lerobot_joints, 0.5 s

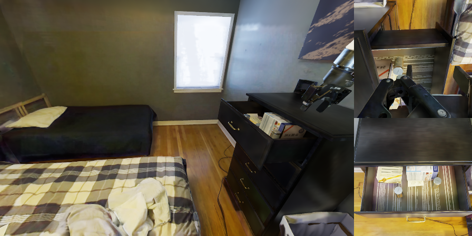R joints 0 -43 -1 -142 3 112 0, 384 5 119, 21 7 -98, 3 100 7, 70. Camera -60 588 325, 89 -8 -46, -8 -100 2
{"j1.pos": 0.2, "j2.pos": -43.2, "j3.pos": -1.3, "j4.pos": -141.6, "j5.pos": 3.1, "j6.pos": 111.7, "j7.pos": -0.3, "grip.pos": 79}

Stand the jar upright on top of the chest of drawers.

{"j1.pos": -11.1, "j2.pos": -24.5, "j3.pos": 6.9, "j4.pos": -132.0, "j5.pos": 2.5, "j6.pos": 115.9, "j7.pos": 36.9, "grip.pos": 80}
